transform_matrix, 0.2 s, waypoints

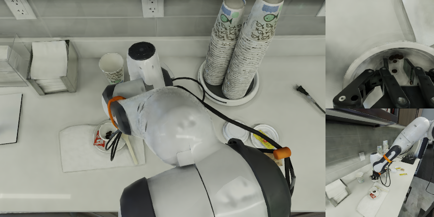R 628 277 14, 1 0 -100, 6 100 0, 34. Camera 204 157 893, 44 7 -89, 14 -99 -1
matrix: -0.998 0.064 0.008 0.628 0.064 0.998 -0.004 0.277 -0.008 -0.003 -1.000 0.014; gripper: 0.034

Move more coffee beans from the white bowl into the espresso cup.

matrix: -0.998 0.068 0.002 0.628 0.068 0.998 -0.007 0.276 -0.003 -0.007 -1.000 0.012; gripper: 0.035
